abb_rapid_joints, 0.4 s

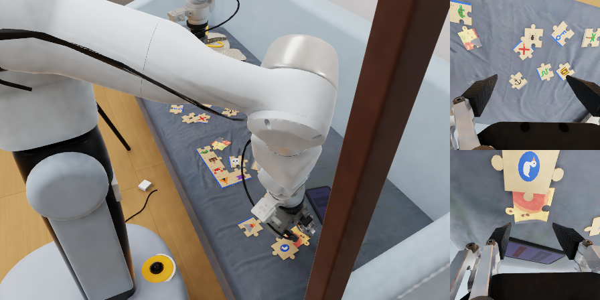R joints 12 60 -106 75 -57 5 -22, 508 -185 23, 37 10 -92, -26 97 0, 61. L joints -46 -52 138 -75 27 -35 7, 464 435 181, 0 0 -100, -19 98 0, 97. Camera 81 -682 823, 30 70 -64, 92 -40 -1
T_ROB_R: MoveAbsJ [12.0,59.9,-106.0,75.3,-57.4,4.9,-22.0], vmax, fine, tool0;
T_ROB_R: g_MoveTo 61.4;
T_ROB_L: MoveAbsJ [-45.8,-52.0,137.7,-75.3,27.1,-34.7,7.2], vmax, fine, tool0;
T_ROB_L: g_MoveTo 97.4;

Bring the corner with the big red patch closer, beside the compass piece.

T_ROB_R: MoveAbsJ [10.6,60.9,-105.9,73.1,-57.5,4.7,-21.1], vmax, fine, tool0;
T_ROB_R: g_MoveTo 62.0;
